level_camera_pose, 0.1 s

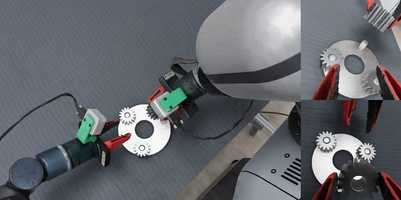R 20 691 205, -64 73 -24, -56 -23 79, 42. L -72 722 158, 74 46 49, 66 -33 -68, 45. Camera 805, 0 95 31, 100 0 0
R505673301436573476444477579042 L482680289574546549566467432045

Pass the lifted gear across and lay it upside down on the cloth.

R505670302425562476449469580028 L482677292582536546558455432066
